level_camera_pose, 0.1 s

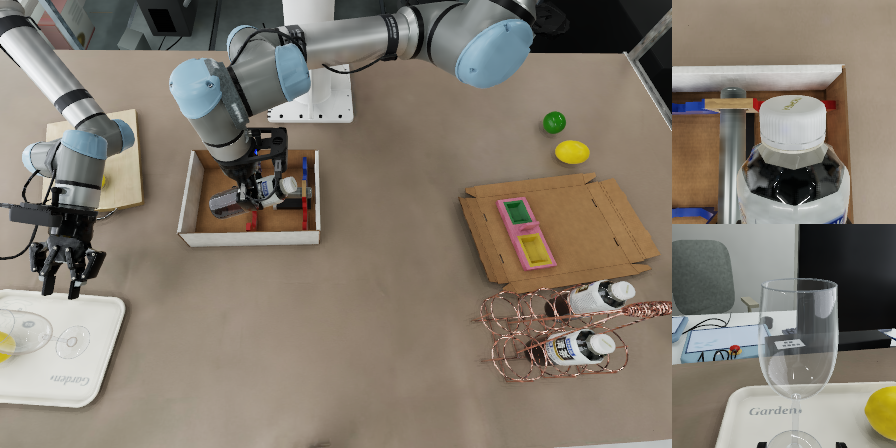R -518 694 167, -13 41 -90, -99 0 14, 50. L -137 649 381, 13 99 1, 5 0 -100, 63. Camera 799, 5 90 43, 100 -5 0
R370674292487541410401500514050 L466662345513599501505500400063

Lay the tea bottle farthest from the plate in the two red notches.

R369679278487541409401500514050 L471677345489599500505500400024
